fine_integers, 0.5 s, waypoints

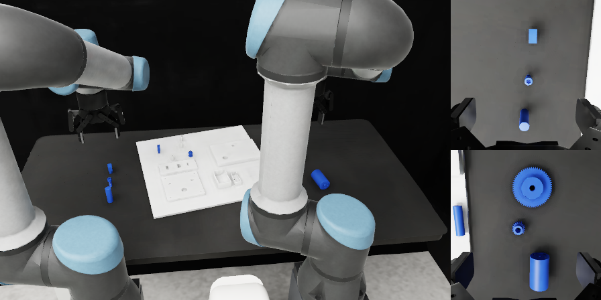R 455 -307 167, 0 1 -100, 17 -99 -1, 85. L 454 290 166, 0 1 -100, 16 -99 -1, 85. Camera -576 66 824, 81 -10 -58, -13 -99 0
45450,-30651,16711,-31217,-2704,1,8481,45396,28989,16629,-31245,-2591,59,8468

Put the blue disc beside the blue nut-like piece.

done
